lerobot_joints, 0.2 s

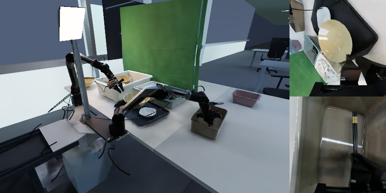R joints -44 141 -121 10 47 -60, 459 -681 38, 43 -22 -87, 15 -94 31, 10. L joints -52 87 -59 2 32 90, 239 -12 141, 34 -43 -84, -51 66 -55, 19. Camera -410 -908 572, 66 63 -40, 70 -72 1
{"right_j1.pos": -44.0, "right_j2.pos": 141.1, "right_j3.pos": -120.8, "right_j4.pos": 10.1, "right_j5.pos": 47.0, "right_j6.pos": -59.7, "right_grip.pos": 10, "left_j1.pos": -52.0, "left_j2.pos": 86.8, "left_j3.pos": -59.4, "left_j4.pos": 1.6, "left_j5.pos": 32.4, "left_j6.pos": 89.7, "left_grip.pos": 19}

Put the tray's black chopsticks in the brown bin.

{"right_j1.pos": -44.3, "right_j2.pos": 141.7, "right_j3.pos": -120.2, "right_j4.pos": 10.4, "right_j5.pos": 45.9, "right_j6.pos": -59.4, "right_grip.pos": 0, "left_j1.pos": -52.1, "left_j2.pos": 87.6, "left_j3.pos": -59.3, "left_j4.pos": 2.2, "left_j5.pos": 31.6, "left_j6.pos": 89.2, "left_grip.pos": 20}
